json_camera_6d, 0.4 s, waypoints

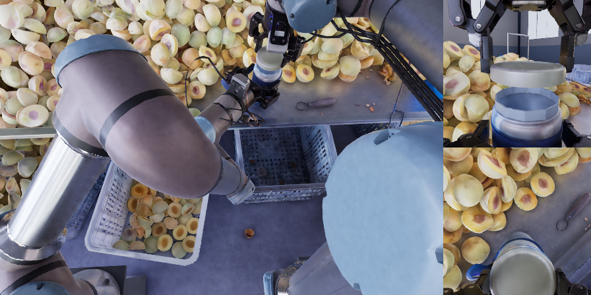R 133 -244 718, 0 38 92, 77 59 -25, 78. L 132 -216 785, 62 -62 48, 77 59 -23, 87. Camera 760, 3 -40 -92
{"right": {"position": [0.133, -0.244, 0.718], "rotation": [0.637, -0.713, 0.293, 0.771, 0.587, -0.247], "gripper": 0.078}, "left": {"position": [0.132, -0.216, 0.785], "rotation": [0.142, -0.515, -0.845, 0.772, 0.592, -0.231], "gripper": 0.087}}

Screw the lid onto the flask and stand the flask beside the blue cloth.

{"right": {"position": [0.133, -0.244, 0.718], "rotation": [0.637, -0.713, 0.293, 0.771, 0.587, -0.247], "gripper": 0.038}, "left": {"position": [0.136, -0.219, 0.788], "rotation": [0.142, -0.515, -0.845, 0.772, 0.592, -0.232], "gripper": 0.088}}
